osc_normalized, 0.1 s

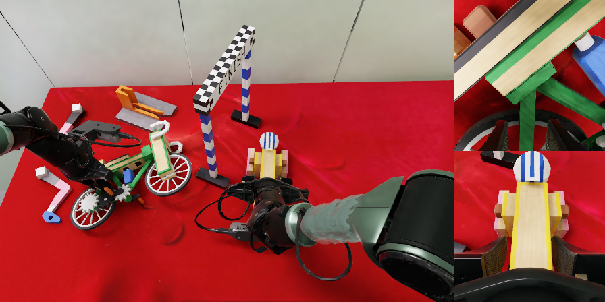R 332 -72 40, 71 -7 -70, -10 -100 0, 52. L 328 304 50, -10 -22 -97, -37 -89 25, 24. Camera 13 -3 693, 52 3 -85, -1 -100 -4

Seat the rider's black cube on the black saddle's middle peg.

[0.000, 0.000, 0.000, 0.000, 0.000, 0.000, -0.06, 0.000, 0.000, 0.000, 0.000, 0.000, 0.000, 0.53]
